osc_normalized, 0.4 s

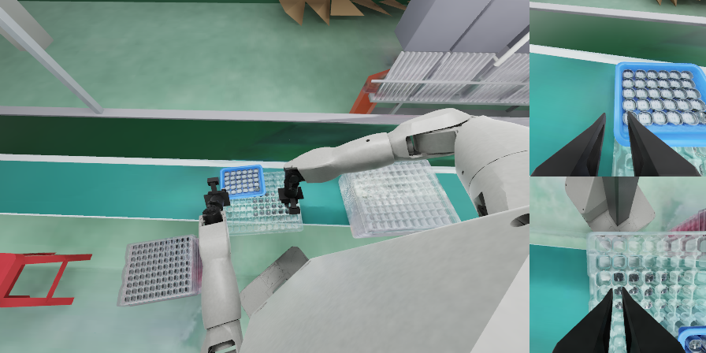R 323 -236 71, -29 19 -94, 57 82 -1, 14. L 575 -25 89, 65 -39 -65, -51 -86 1, 32. Base. Head -38 63. Camera 185 10 900, 35 -27 -90, -62 -78 -1

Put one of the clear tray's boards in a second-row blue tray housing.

[-0.005, 0.017, -0.046, 0.001, -0.002, -0.010, 0.68, 0.004, -0.020, 0.010, -0.009, -0.002, 0.012, 0.30, 0.000, 0.000, 0.000, 0.000, 0.000]
